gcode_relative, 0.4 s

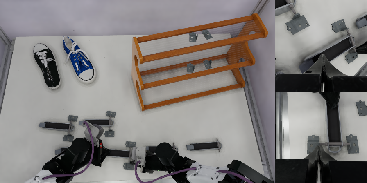R 143 -19 29, 14 89 -44, 99 -15 2, 2. L 192 77 34, 50 -65 -58, -49 -76 42, 0. Camera 7 2 1003, 41 -5 -91, -4 -100 4

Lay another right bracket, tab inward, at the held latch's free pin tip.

T1 G91 G1 X0.3 Y0.2 Z0.1 A0.0 B0.0 C0.0 S17.6
T2 G91 G1 X-0.2 Y-0.8 Z0.0 A0.0 B-0.4 C0.0 S0.0
